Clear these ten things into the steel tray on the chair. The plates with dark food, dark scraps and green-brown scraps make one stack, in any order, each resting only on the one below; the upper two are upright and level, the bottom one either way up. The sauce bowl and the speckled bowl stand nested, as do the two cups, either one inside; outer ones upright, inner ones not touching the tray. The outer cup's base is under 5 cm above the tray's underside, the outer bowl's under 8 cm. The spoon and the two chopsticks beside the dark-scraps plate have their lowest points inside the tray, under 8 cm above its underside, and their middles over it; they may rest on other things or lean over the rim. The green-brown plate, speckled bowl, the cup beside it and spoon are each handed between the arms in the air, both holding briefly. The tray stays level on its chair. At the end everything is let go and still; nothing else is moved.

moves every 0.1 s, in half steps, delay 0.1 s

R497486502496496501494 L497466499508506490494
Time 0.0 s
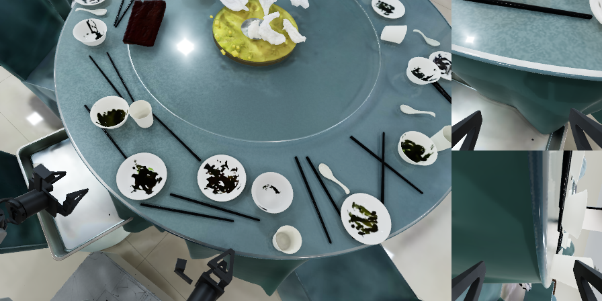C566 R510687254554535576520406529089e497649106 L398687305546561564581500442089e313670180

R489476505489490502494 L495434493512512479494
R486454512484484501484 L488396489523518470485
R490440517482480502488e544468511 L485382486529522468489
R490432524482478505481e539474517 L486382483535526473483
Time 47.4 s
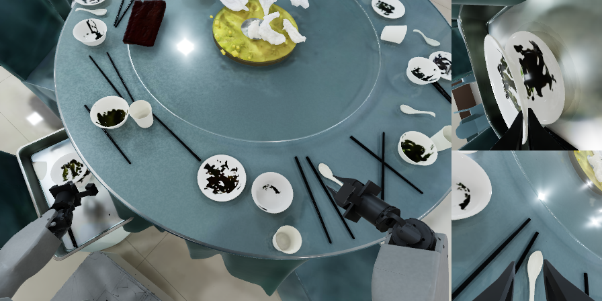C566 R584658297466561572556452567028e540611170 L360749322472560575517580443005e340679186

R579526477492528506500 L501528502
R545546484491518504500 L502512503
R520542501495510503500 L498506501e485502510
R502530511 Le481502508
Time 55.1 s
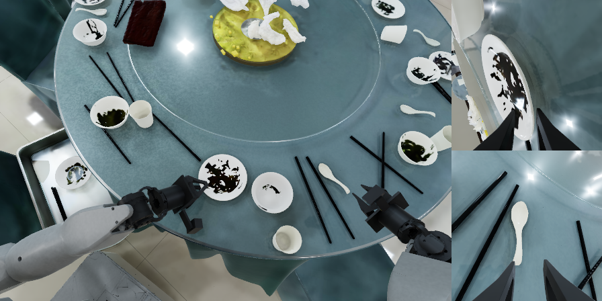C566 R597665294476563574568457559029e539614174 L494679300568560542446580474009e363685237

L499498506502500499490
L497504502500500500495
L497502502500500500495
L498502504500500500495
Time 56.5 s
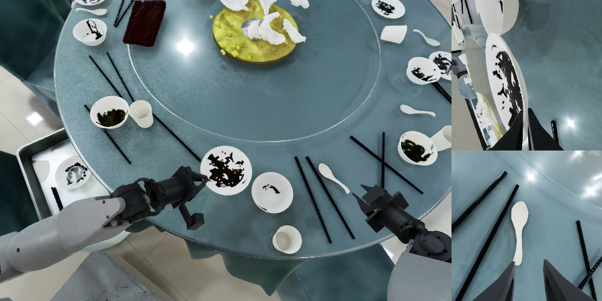C566 R597665294476563574568457559029e539614174 L494665301569559542447580474005e367683244

hold
hold
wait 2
R499510503494506502500 L481484508497492495495
R500518507489510505500 L460472516492484488495
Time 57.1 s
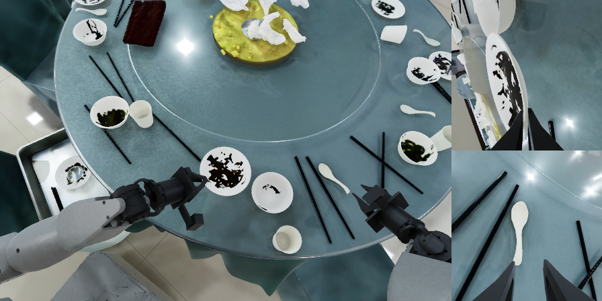C566 R597665294477564573569458559029e538614175 L493664301568559543448581473005e365683242

R497534514481512508500 L422466527484470480495
R491544526478514510500 L395470531476460475495
R487544531486508507500 L381484524480458478495e441514439
R487534531 L381492514485460481495e434510439
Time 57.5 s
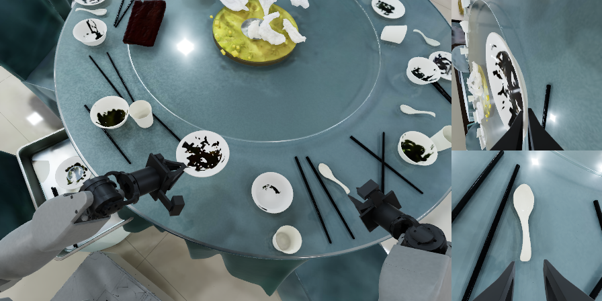C566 R597675296479572566577470557029e537615180 L474657309564554554471582451005e359685234

R490526521 L380502509494466487495
R496522512 L377508512497466492495
R497512507500500500471 L376512510501466494495
R501506502499502498471 L384516500502470496495
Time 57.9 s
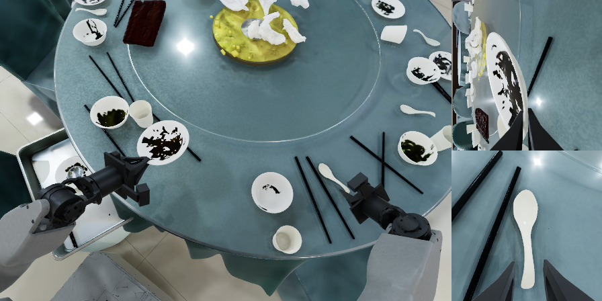C566 R595678300478571567576470557016e535617185 L450656312554550568492583445005e346686221

R500502500499500498484 L384520500504472499495
R502502499500500500488 L385522502503472501495
R500502500500500500488 L386520503506472501495
R499500498500500500488 L391516500507472503495e464476401
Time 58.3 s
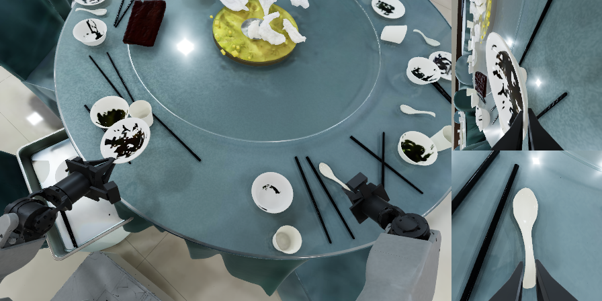C566 R596678300479571567576469557013e535617185 L428659313540547579505585447005e334683206

R499490498 L393522496505474504495e474472394
R500478500 L393524496504472502495
R502458499 L389530494504472502495
R506444498 L383532496505472504495e476460405
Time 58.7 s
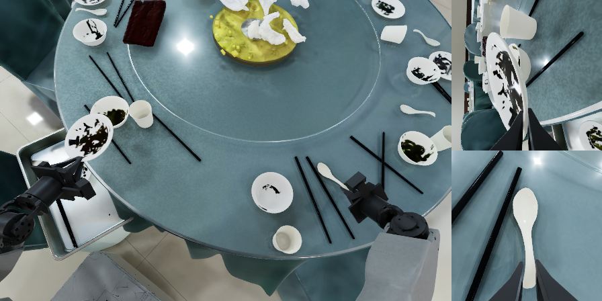C566 R594677300478572566576471558012e536616183 L406663313523543587513587453005e328678189

R509432499 L371542499506468505495e486456403
R511426502 L370552497503466505495
R508450502 L375576498497466507495
R506476501 L380590502496466508495
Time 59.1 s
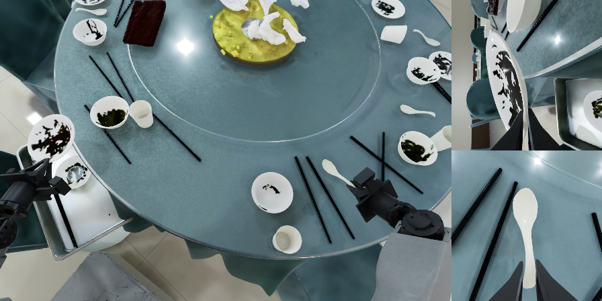C566 R595666299479572566576470557012e538613181 L380671315500540592520590461005e325671175

R503492501 L399606509493470507495
R501496502 L421622508488476508495
R501496502 L453636513484484509495
R503496501 L475642517481488508495
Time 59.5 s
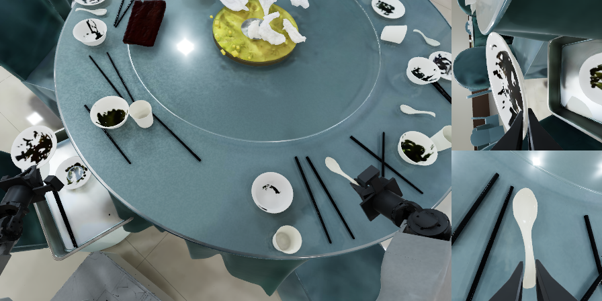C566 R595665300479572567576469557012e538612180 L362695317481545587522589459005e328670172

L495638521480490506495
L500634522480492506495
L499632520482494505495
L498630518485494506495
